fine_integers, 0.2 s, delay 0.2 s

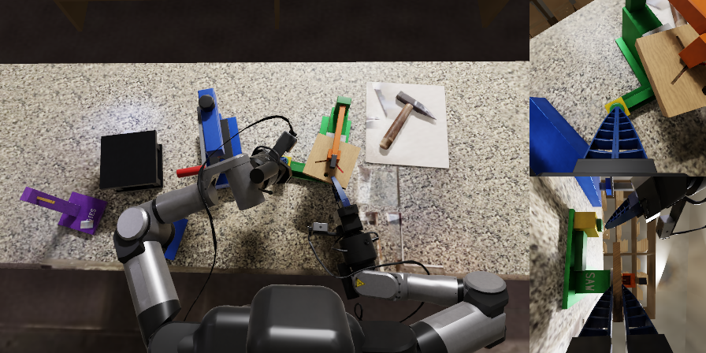R 422 -152 107, 95 31 0, 0 0 100, 14. L 489 -3 90, 46 -34 -82, -60 -80 0, 0. Camera 147 1 1083, 28 5 -96, 2 -100 -4
42228,-15202,10690,10354,14381,14375,1403,48913,-288,8968,26863,-8873,8450,0

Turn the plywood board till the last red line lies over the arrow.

42164,-14433,10691,11002,13671,13717,0,48913,-291,8972,26869,-8870,8454,0
